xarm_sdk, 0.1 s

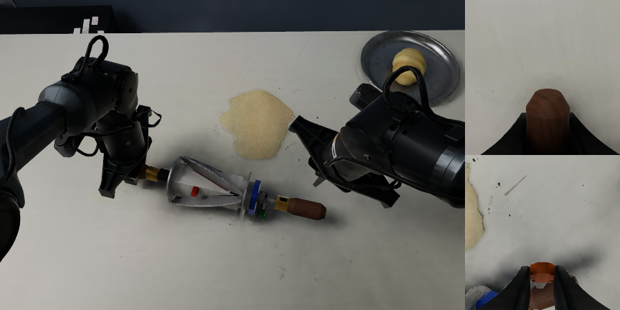R 335 -126 115, 29 -1 -96, -64 -74 -19, 17. L 381 187 33, -4 4 -100, 97 -26 -5, 27. Camera 66 22 640, 49 -1 -87, -1 -100 0
right.set_servo_cartesian([335.4, -126.3, 115.0, -168.7, -12.8, -43.2])
right.set_gripper_position(145)
left.set_servo_cartesian([380.9, 187.0, 33.4, -177.0, -1.8, 75.0])
left.set_gripper_position(231)

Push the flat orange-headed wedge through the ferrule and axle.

right.set_servo_cartesian([333.2, -94.1, 122.6, -174.8, -22.1, -28.2])
right.set_gripper_position(0)
left.set_servo_cartesian([380.7, 187.1, 33.2, -177.0, -1.8, 75.1])
left.set_gripper_position(0)
